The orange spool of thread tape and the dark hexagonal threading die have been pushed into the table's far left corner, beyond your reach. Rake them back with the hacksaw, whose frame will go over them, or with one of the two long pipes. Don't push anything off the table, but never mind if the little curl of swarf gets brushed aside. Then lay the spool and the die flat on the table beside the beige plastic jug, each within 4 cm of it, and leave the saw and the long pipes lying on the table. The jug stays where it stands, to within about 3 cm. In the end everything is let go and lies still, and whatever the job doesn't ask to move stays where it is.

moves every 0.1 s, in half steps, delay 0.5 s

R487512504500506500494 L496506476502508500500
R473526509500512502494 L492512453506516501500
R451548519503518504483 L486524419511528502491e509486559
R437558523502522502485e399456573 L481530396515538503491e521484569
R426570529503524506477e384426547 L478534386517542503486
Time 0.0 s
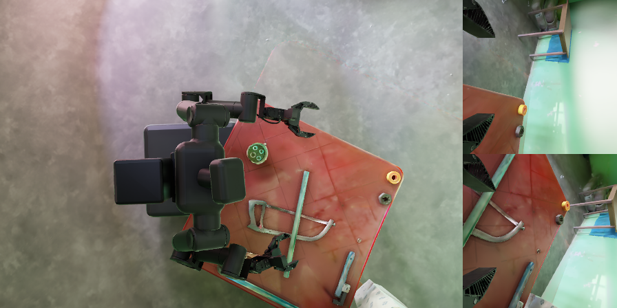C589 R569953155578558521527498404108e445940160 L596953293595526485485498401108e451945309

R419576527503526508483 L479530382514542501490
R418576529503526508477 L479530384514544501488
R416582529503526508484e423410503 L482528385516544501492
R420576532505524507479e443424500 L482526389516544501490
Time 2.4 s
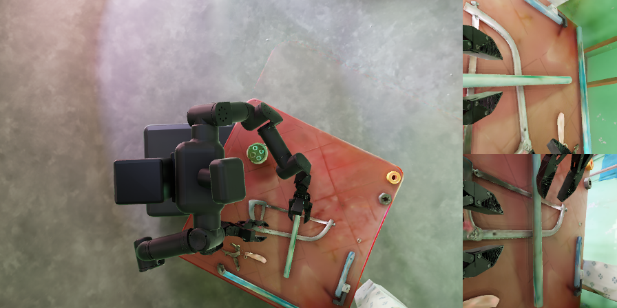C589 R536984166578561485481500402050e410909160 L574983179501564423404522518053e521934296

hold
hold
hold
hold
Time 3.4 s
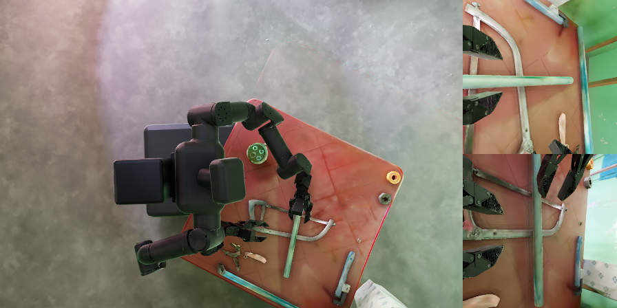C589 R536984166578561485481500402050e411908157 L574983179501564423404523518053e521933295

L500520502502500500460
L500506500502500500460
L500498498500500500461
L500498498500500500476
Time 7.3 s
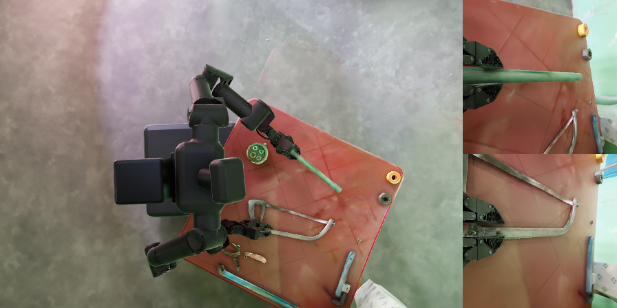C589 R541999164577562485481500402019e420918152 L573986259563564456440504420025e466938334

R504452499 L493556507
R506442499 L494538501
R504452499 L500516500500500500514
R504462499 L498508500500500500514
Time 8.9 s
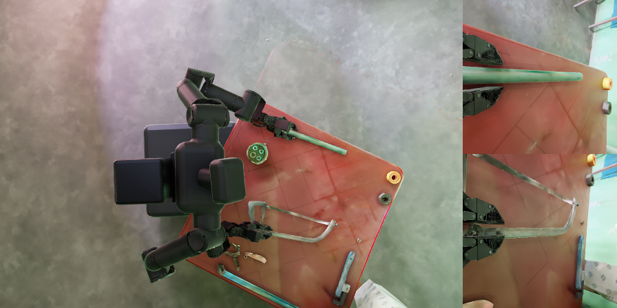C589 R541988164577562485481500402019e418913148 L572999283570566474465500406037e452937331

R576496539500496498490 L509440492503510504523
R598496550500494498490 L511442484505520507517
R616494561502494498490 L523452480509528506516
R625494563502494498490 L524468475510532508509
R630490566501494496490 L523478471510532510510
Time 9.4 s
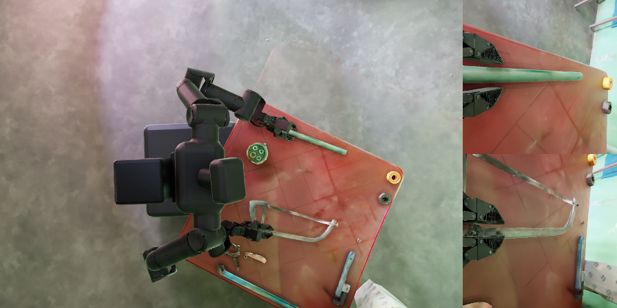C589 R544988165577562485481499402019e421916149 L571996283570567474465500406043e453936331

R630490566501494496490 L521480472512532510506
R626492567502494498490 L521480472512532510509
R625492565502494498490 L521480472510534510506
R626492567502494498490 L521480472510534510509
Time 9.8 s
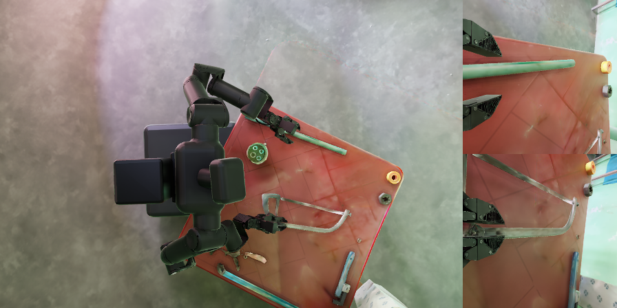C589 R562988176577563488485499401019e436932152 L572988279560573467451501413064e463936336

R624494567500494500490 L522482476512532510506
R624494569500494500490e635496529 L521484480512528508507
R624492569502494498490e634484523 L518484485509522506505e575452509
R625490563500492498490 L511490492505512503500e544466508
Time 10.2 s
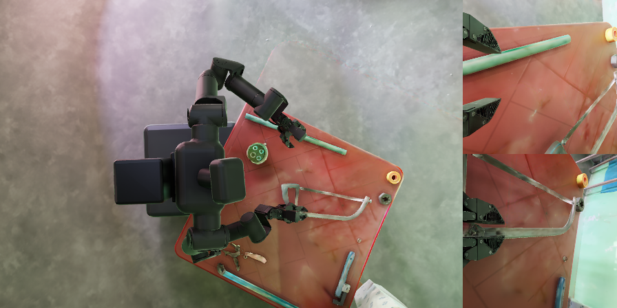C589 R586988188578562491489499401019e461945161 L575985273544580460431501427073e483932341

R623492565500492500490 L510494500
R615490563
R604490557500496498490
R575492544e580454518
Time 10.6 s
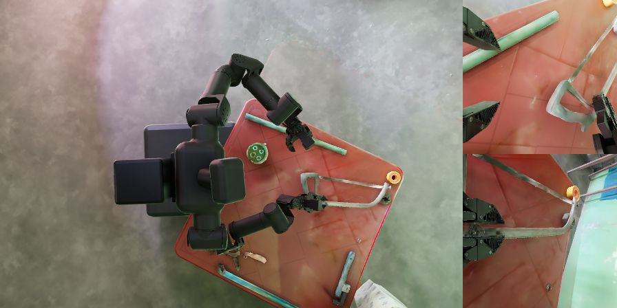C589 R610988201578563494493500400019e486947169 L578982267528586457417499444081e500924343

R552494531500496500490e563460503
R528498509 Le505490507
R511496502 Le505490507
L503500504
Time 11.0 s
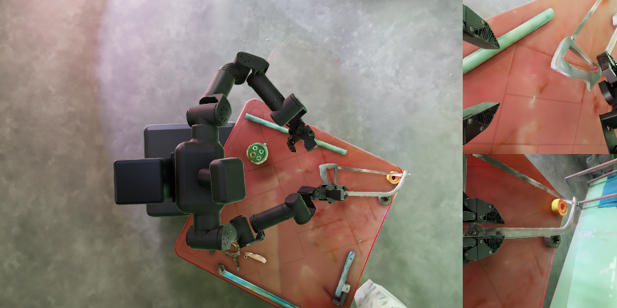C589 R633988213578562498497500400019e508941177 L579981267526586457415499447083e505921344

hold
hold
hold
hold
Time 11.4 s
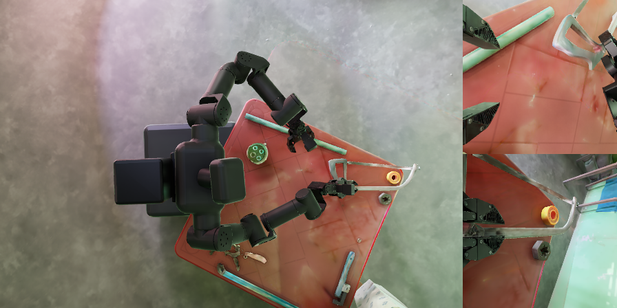C589 R642987218578562499499500400019e519935180 L579981267526586457415499447083e505920344

hold
hold
R500520500
R502540500
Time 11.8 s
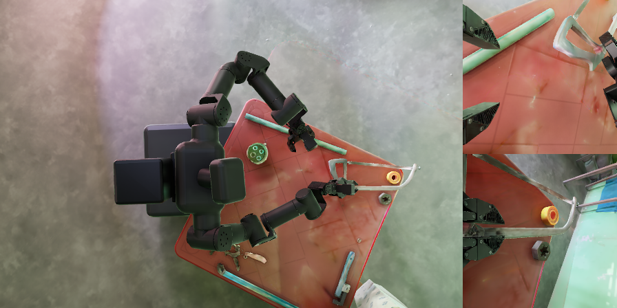C589 R642987218578562499499500400019e519935180 L579981267526586457415499447083e506919345

R497554496
R493554497500500498490e503498493
R467534498e485510470
R444516492 Le505488507
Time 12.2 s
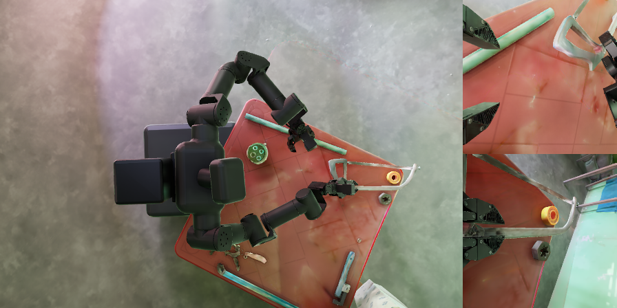C589 R642988218578562499499500400019e519935180 L579981267526586457415499447083e506919345

R421502492500494500490 Le507486507
R403504489500490502490 L503500504
R391508479500488500490
R387506480500488500490
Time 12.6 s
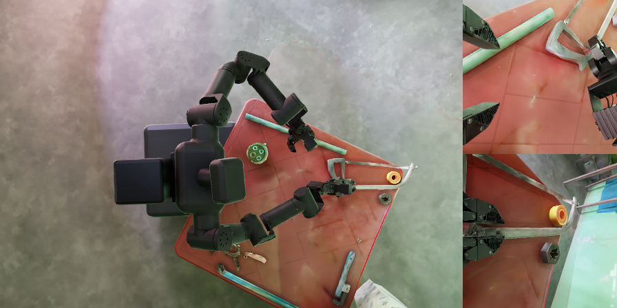C589 R641997218579562500499501400019e518935179 L579981267526586457415499447083e506919345

R385508480500488502490
R387506480500488502490
R386506478498488500490 Le507486507
R386504478498488500490 Le507484507
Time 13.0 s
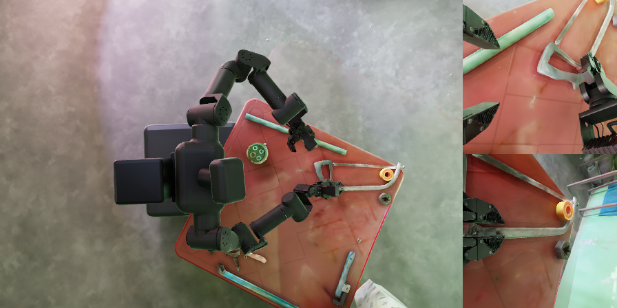C589 R626997216579561503503501400019e507941168 L579981267526586457415499447083e506918346

R387504480500488502490
R387504480500488502490
R387504480500488500490e413466444
R385506480498486500490e414460448
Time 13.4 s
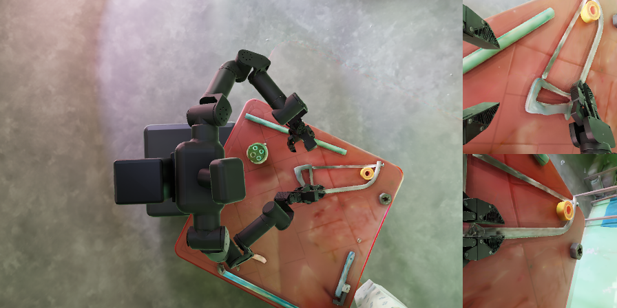C589 R604997212578561510512501401019e490942152 L579981267526586457415499447083e506917346

R382508478500488502490
R384506476500488502490
R388504477498488502490 Le507486507
R391504481498488502490 Le507486507
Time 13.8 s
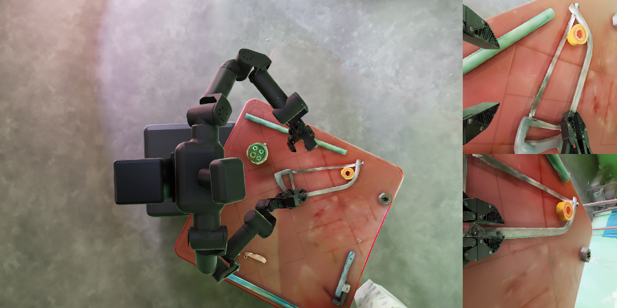C589 R582997208577561517521501402019e475937139 L579981267526586457415499447083e507916347

R412504487501490504490e458452471
R433506492501494504490e467466484
R482484493
R514468500
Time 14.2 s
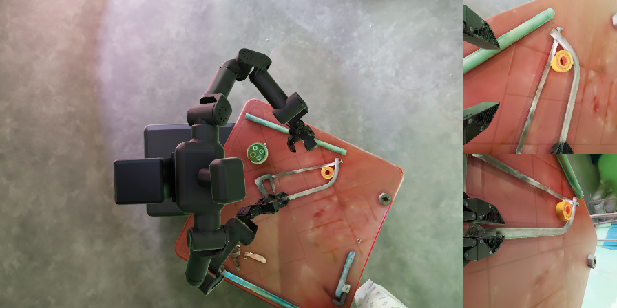C589 R560997204576561524529501404019e461927128 L579981267526586457415499447083e507916347

R540438499
R550422493500502498490
R591446484499506496490 L505502483502506500500
R622478478499508496490e536550530 L510506466504512501500e541490478
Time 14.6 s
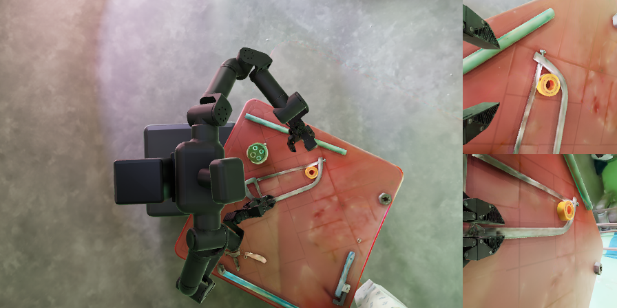C589 R546997202573562528535501406019e455918122 L579981267526586457415499447083e508914347

R643492468499510494490e542564543 L520508442509522503500e568488457
R645490468499512496490 L528510428511528502500
R643492468499512496490 L530510417511530502500
R643488472501512496490 L530514417511530502500
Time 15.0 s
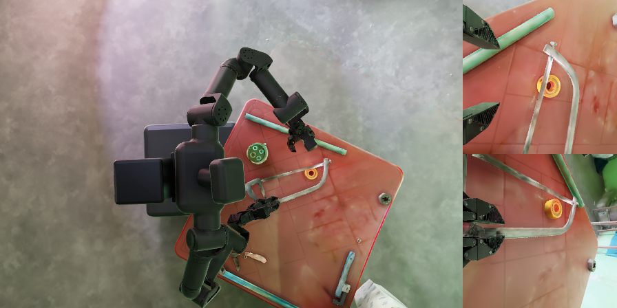C589 R553988201573563527534502406019e460917120 L579982267526587457415499447083e509914347

R641492471499512496490 L533512421511530502500
R639492473499510496490 L529512426511528502500
R637492473500510498490e586528560 L525508447508520501500
R637492472500512498490e589522563 L518506464504514501500
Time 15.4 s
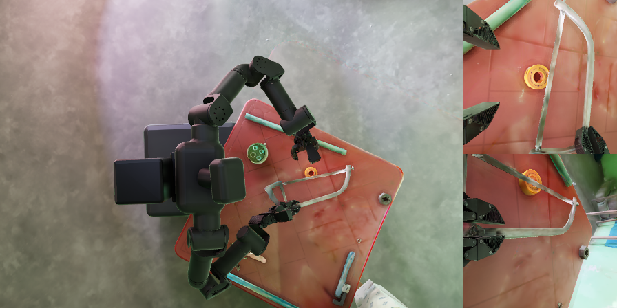C589 R578988196574563522528501404019e469927127 L583984254517589458408500462083e521912338

R630490475502512498490 L510504486502506500500
R619492475502510498490 L504502497
R585494485502506498490
R559494488500504498490
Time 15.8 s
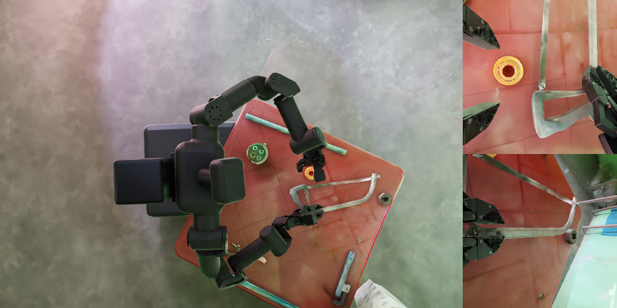C589 R605988191576563517521500402019e486934136 L588986238507592462402500481083e535908323

R530498495
R512496498
hold
hold
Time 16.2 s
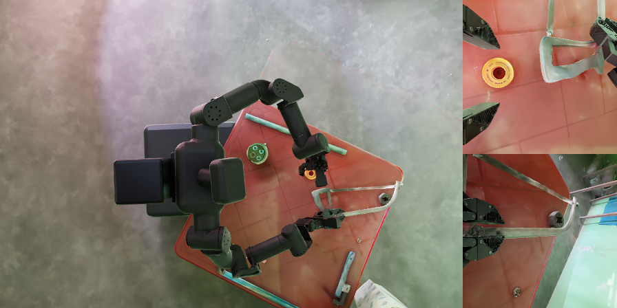C589 R629988186578562512515501401019e502935147 L590987235505592462401500485083e537906318

hold
L506518499502500500496
L512538500
R500518500 L508550497500500502495
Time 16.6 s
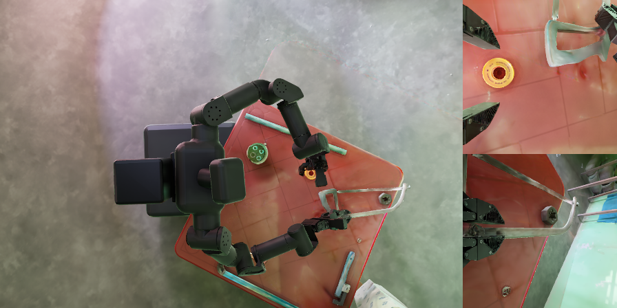C589 R634987185578562511514500401019e507934149 L590987235505593462401500485083e537907318

R500538500 L504552497
R490556500 L499546496
R486560500 L499538496
R464540500 L500520498500500500460
R441518502 L500506498500500500460
R419506504 L502500498500500500460
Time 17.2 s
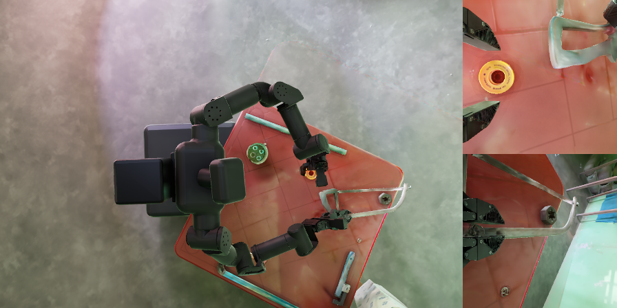C589 R635989185579561511513500401019e507935149 L592994235506593463401500485080e537909316

R401506505500496500490e414514471 L500500498500500500460
R388508508500492502490 L500500498500500500460
R384508509500494502490 L500500498500500500460
R385506506498494502490 L500478498
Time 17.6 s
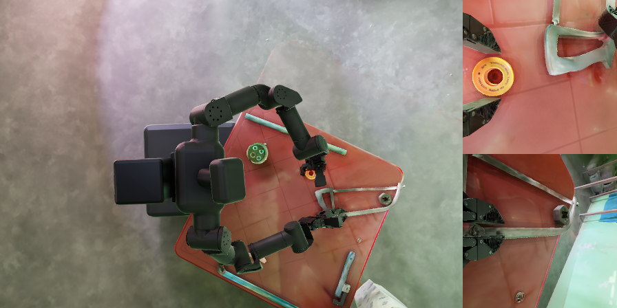C589 R630997185578561511513500401019e503937150 L592999235505593463401500485064e536911314

R384508511500492502490 L500456500
R386508508500492502490e408482472 L486442525498506498490
R383508507498494502490e406478476 L469442552498512498490
R382508509500494502490 L448468582500514500490
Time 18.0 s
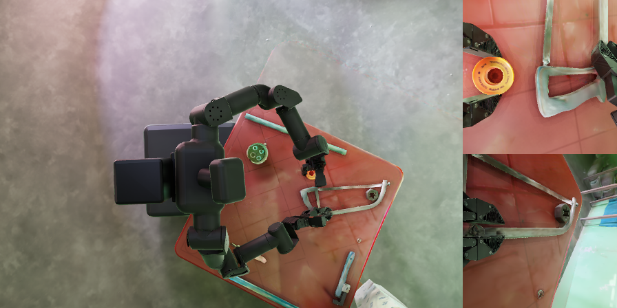C589 R612997187578561513516500401019e487938144 L592999235505593463401500485057e537911314

R382508511500492502490 L435486593500518500490
R382508509499492504490 L431498602500518500490
R382508509499494504490 L432498599500518500490
R382508509500494502490e422450485 L428498596500518500490
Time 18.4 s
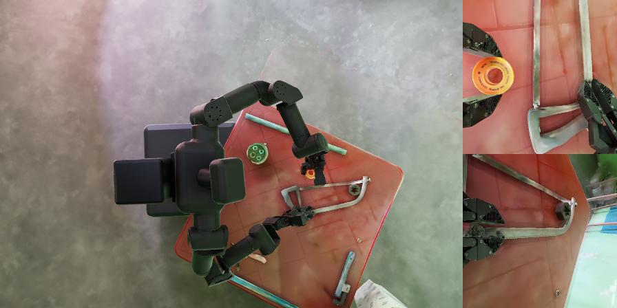C589 R590997189578561516521500402019e470935137 L589992238504593463401500488057e536908320

R380508511500492502490e423448489 L428498596500518500490e420476577
R380510511501492504490 L412500579502520500490e419480567
R386508510501494504490 L397504561500520500490
R410508508499494504490 L390504530498522502490
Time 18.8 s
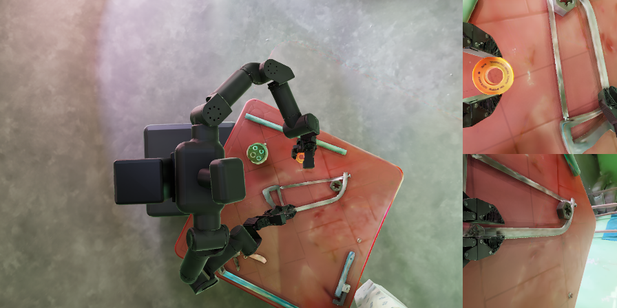C589 R569997191577560520525500403019e455927131 L576990257500593462400500501057e526902339

R432508508499496506490 L393508513500518502490
R464504504 L416504497500514502490
R482504503 L440502494498510502490
R492504501 L473500497
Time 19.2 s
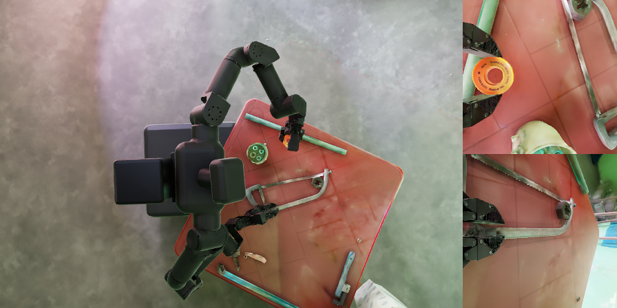C589 R547997192577560523529500404019e442917128 L560989275495593463401501515057e511897354

R494504501 L492500499
R494504501
R494504501
R494504501
